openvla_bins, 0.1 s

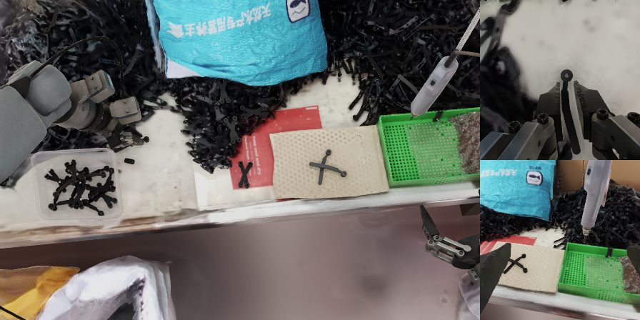R 339 61 964, -26 -75 61, 96 -25 10, 100. L -210 -43 1241, 37 24 90, 33 87 -37, 12. Camera 1143, 0 -39 -92

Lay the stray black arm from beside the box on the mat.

128 128 128 128 128 128 255 132 124 121 128 128 128 8
